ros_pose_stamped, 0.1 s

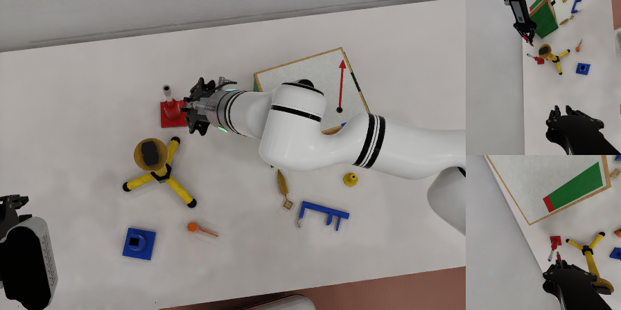R 472 19 179, 45 34 -83, -87 40 -30, 10. L 344 295 233, 52 -8 -85, -84 12 -53, 22. Camera 171 13 935, 25 -6 -97, -23 -97 0
right_pose: {position: {x: 0.4717, y: 0.0190, z: 0.1792}, orientation: {x: -0.549, y: 0.782, z: 0.013, w: 0.295}}
right_gripper: {position: 0.0104}
left_pose: {position: {x: 0.3436, y: 0.2947, z: 0.2332}, orientation: {x: -0.630, y: 0.726, z: -0.209, w: 0.180}}
left_gripper: {position: 0.0222}

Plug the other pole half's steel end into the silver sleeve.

right_pose: {position: {x: 0.4823, y: 0.0255, z: 0.1844}, orientation: {x: -0.484, y: 0.826, z: 0.021, w: 0.287}}
right_gripper: {position: 0.0000}
left_pose: {position: {x: 0.3435, y: 0.2947, z: 0.2331}, orientation: {x: -0.630, y: 0.726, z: -0.209, w: 0.180}}
